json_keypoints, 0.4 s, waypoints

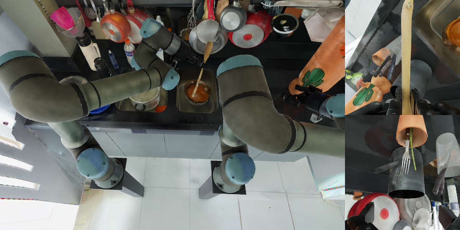R 353 -556 263, 77 40 -50, -47 89 -1, 87. L 453 -150 315, 9 -72 -69, 70 54 -48, 15. Camera -175 -47 972, 47 3 -88, 4 -100 -2
{"right": {"points": [260.5, -604.0, 322.5, 377.7, -603.4, 263.0, 327.8, -508.5, 262.3]}, "left": {"points": [442.9, -63.1, 397.3, 465.3, -140.3, 306.6, 441.2, -159.0, 323.1]}}

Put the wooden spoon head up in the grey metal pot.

{"right": {"points": [260.6, -604.0, 322.4, 378.0, -603.6, 263.1, 327.9, -508.3, 262.3]}, "left": {"points": [496.6, -214.8, 420.4, 518.7, -305.9, 344.7, 500.0, -312.1, 349.4]}}
